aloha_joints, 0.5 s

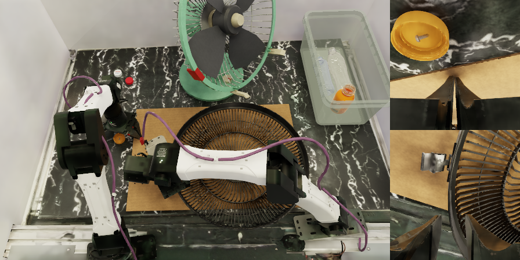R joints 76 130 122 -74 20 54, 142 125 91, 36 2 -93, 33 -94 11, 28. L joints -1 120 87 -58 6 -65, 371 252 15, -2 -9 -100, 90 -43 2, 0. Camera -171 63 942, 50 -1 -86, -11 -99 -5
[-0.023, 2.102, 1.519, -1.009, 0.101, -1.136, 0.00, 1.322, 2.276, 2.130, -1.300, 0.341, 0.935, 0.33]

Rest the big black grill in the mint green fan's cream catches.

[-0.014, 2.133, 1.495, -1.030, 0.080, -1.145, 0.00, 1.307, 2.267, 2.040, -1.195, 0.337, 0.916, 0.32]
